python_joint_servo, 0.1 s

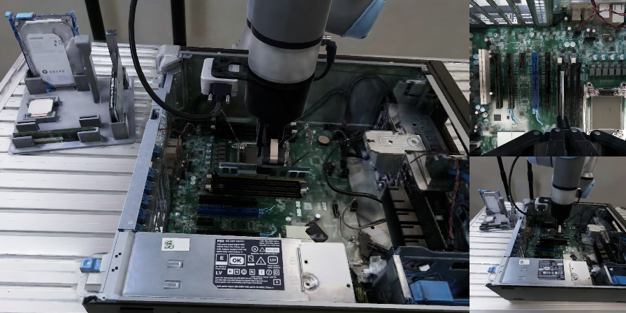R joints 64 -93 133 -130 -90 -114, 401 -47 92, 0 0 -100, -100 4 0, 3. Camera 764 -118 497, -68 5 -73, 2 100 5
arm.servo_j([1.113, -1.630, 2.318, -2.264, -1.564, -1.995])
arm.gripper.move(0.003)

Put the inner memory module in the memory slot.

arm.servo_j([1.113, -1.589, 2.346, -2.331, -1.565, -1.995])
arm.gripper.move(0.000)
